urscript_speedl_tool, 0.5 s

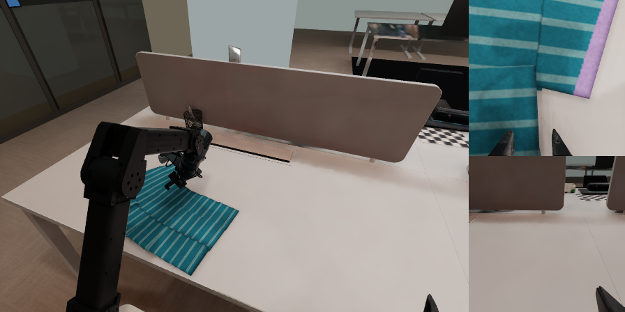R 376 436 156, 31 3 95, 95 2 -31, 87. L -180 563 611, -34 87 36, 62 -8 78, 27. Camera 603, 0 60 80, 100 0 0

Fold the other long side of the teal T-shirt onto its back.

speedl(in_tool([0.000, 0.000, 0.000, 0.00, 0.00, 0.00]), a=5) # right
rq_move(0) # right
speedl(in_tool([-0.003, 0.000, 0.030, 0.00, 0.00, 0.00]), a=5) # left
rq_move(174) # left
